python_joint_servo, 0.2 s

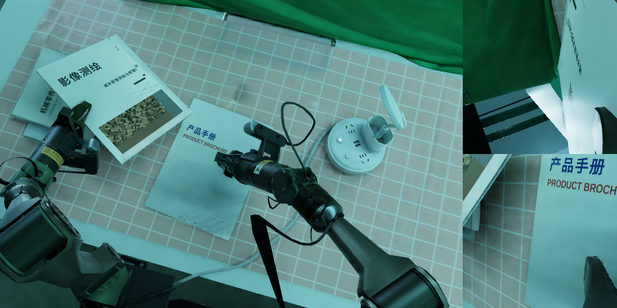R joints 50 110 -75 36 23 21, 288 120 105, 22 62 -75, 7 -78 -62, 23. L joints 56 84 -25 76 -60 66, 301 441 147, 95 -4 -32, -30 20 -93, 5. Camera 23 31 1032, 29 9 -95, 30 -96 0
right.servo_j([0.877, 1.929, -1.311, 0.627, 0.401, 0.358])
right.gripper.move(0.023)
left.servo_j([0.978, 1.464, -0.443, 1.319, -1.040, 1.154])
left.gripper.move(0.005)

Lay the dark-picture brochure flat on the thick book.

right.servo_j([0.889, 1.929, -1.242, 0.873, 0.021, 0.116])
right.gripper.move(0.038)
left.servo_j([1.024, 1.472, -0.400, 1.087, -0.940, 1.228])
left.gripper.move(0.000)
